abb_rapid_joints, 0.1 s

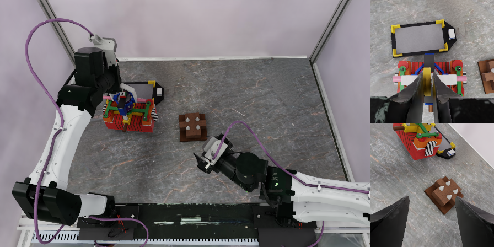R joints 74 51 32 10 26 -15, 164 -21 240, 67 73 -13, 73 -60 33, 60. L joints -9 76 81 -37 -3 -2, 376 253 305, 85 -8 -52, -10 -99 -1, 9. Camera -172 6 956, 50 3 -86, 1 -100 -3
T_ROB_R: MoveAbsJ [74.4,50.9,32.1,9.6,26.3,-15.1], vmax, fine, tool0;
T_ROB_R: g_MoveTo 60.1;
T_ROB_L: MoveAbsJ [-9.1,75.6,80.8,-37.1,-2.9,-1.5], vmax, fine, tool0;
T_ROB_L: g_MoveTo 8.8;

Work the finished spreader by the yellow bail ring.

T_ROB_R: g_MoveTo 60.4;
T_ROB_L: MoveAbsJ [-6.4,87.3,91.7,-37.7,-2.2,-1.3], vmax, fine, tool0;
T_ROB_L: g_MoveTo 0.0;
